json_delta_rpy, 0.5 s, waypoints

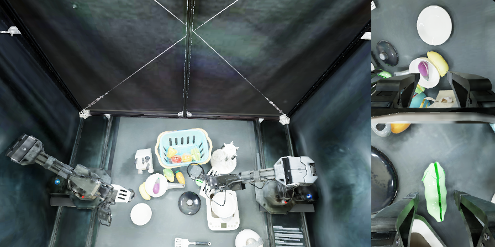R 32 -107 31, 16 25 -95, 88 -47 2, 49. L -48 239 143, 0 -40 -92, 24 89 -38, 44. Camera -217 14 1241, 44 -1 -90, 2 -100 3

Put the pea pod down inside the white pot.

{"right": {"position": {"x": 1.9, "y": 4.0, "z": -14.0}, "rotation": {"roll": -0.4, "pitch": 0.0, "yaw": 0.6}, "grip": 0.70}, "left": {"position": {"x": 0.7, "y": -0.4, "z": 0.1}, "grip": 0.70}}
